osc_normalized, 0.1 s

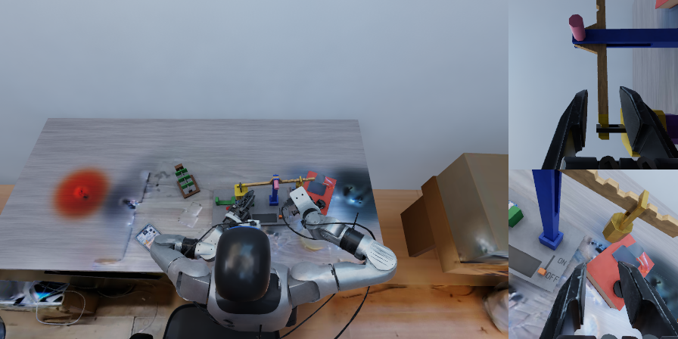R 292 -165 160, 77 14 -63, 42 -85 33, 28. L 295 3 185, 83 -56 3, 3 -1 -100, 29. Camera -99 -28 1049, 50 3 -87, 2 -100 -2

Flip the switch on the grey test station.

[-0.032, -0.015, -0.019, -0.109, 0.045, 0.155, 0.32, 0.001, 0.002, -0.001, 0.000, 0.000, 0.000, 0.29]
